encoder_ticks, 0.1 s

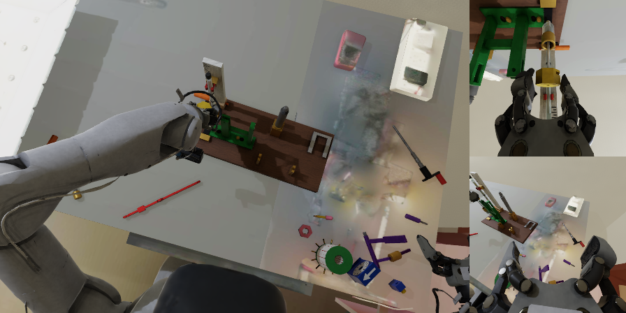R joints -92 -51 155 -122 0 -28 79, 353 -448 320, 89 37 -26, 38 -92 2, 121. L joints -58 -67 58 -102 113 -30 21, 523 170 195, 50 -3 -87, 7 100 0, 48. Camera 242 4 1031, 21 6 -98, 26 -97 0
998,1472,3810,662,2048,1731,2951,121,1385,1291,2709,885,3331,1711,2282,48

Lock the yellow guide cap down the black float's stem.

998,1472,3810,662,2048,1731,2951,121,1404,1291,2711,882,3331,1710,2259,3
